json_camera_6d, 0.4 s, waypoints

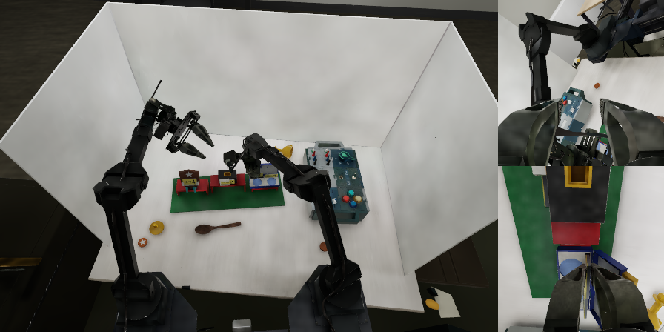R 13 31 1168, -1 56 83, -8 -83 55, 5. L -133 -50 868, 79 62 -1, -58 74 33, 42. Camera 1059, 1 -57 -82
{"right": {"position": [0.013, 0.031, 1.168], "rotation": [-0.997, 0.060, -0.055, -0.081, -0.828, 0.555], "gripper": 0.005}, "left": {"position": [-0.133, -0.050, 0.868], "rotation": [-0.213, 0.253, -0.944, -0.580, 0.745, 0.331], "gripper": 0.042}}

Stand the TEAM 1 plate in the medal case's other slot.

{"right": {"position": [0.013, 0.035, 1.174], "rotation": [-0.997, 0.058, -0.046, -0.074, -0.824, 0.561], "gripper": 0.000}, "left": {"position": [-0.133, -0.050, 0.868], "rotation": [-0.213, 0.253, -0.944, -0.580, 0.745, 0.331], "gripper": 0.042}}
